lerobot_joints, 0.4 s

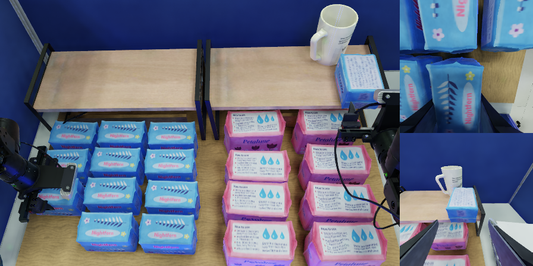R joints 1 88 52 25 2 1, 487 -300 225, 97 -1 -23, -1 -100 0, 88. L joints 21 106 84 -67 12 110, 338 393 80, 4 -20 -98, -100 -2 -4, 58. Camera 5 -5 859, 54 8 -83, 5 -100 -6
{"right_j1.pos": 1.1, "right_j2.pos": 87.9, "right_j3.pos": 51.8, "right_j4.pos": 25.5, "right_j5.pos": 1.5, "right_j6.pos": 0.7, "right_grip.pos": 99, "left_j1.pos": 21.0, "left_j2.pos": 105.7, "left_j3.pos": 83.6, "left_j4.pos": -66.6, "left_j5.pos": 12.4, "left_j6.pos": 110.4, "left_grip.pos": 65}

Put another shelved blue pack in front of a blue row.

{"right_j1.pos": 1.1, "right_j2.pos": 88.5, "right_j3.pos": 52.0, "right_j4.pos": 24.6, "right_j5.pos": 1.3, "right_j6.pos": 1.0, "right_grip.pos": 100, "left_j1.pos": 21.0, "left_j2.pos": 106.2, "left_j3.pos": 82.2, "left_j4.pos": -65.1, "left_j5.pos": 12.7, "left_j6.pos": 109.8, "left_grip.pos": 83}
